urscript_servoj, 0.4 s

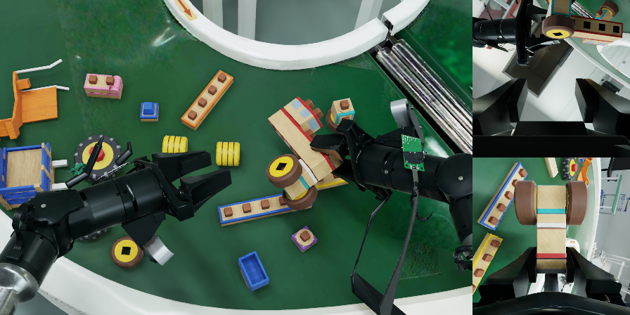R joints 14 113 -91 61 51 6, 445 -22 164, 32 77 -55, 20 52 83, 31. L joints -2 80 -50 -94 50 -106, 354 118 246, 59 -78 -20, 57 58 -58, 50. Camera 10 22 1019, 42 9 -90, 20 -98 0
servoj([0.2440, 1.9783, -1.5807, 1.0696, 0.8973, 0.1082]) # right
rq_move(143) # right
servoj([-0.0409, 1.3953, -0.8663, -1.6442, 0.8648, -1.8428]) # left
rq_move(74) # left

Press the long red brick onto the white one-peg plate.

servoj([0.1585, 1.9349, -1.5335, 0.7516, 0.7836, -0.1510]) # right
rq_move(255) # right
servoj([-0.0432, 1.3944, -0.8575, -1.5761, 0.8602, -1.8396]) # left
rq_move(71) # left
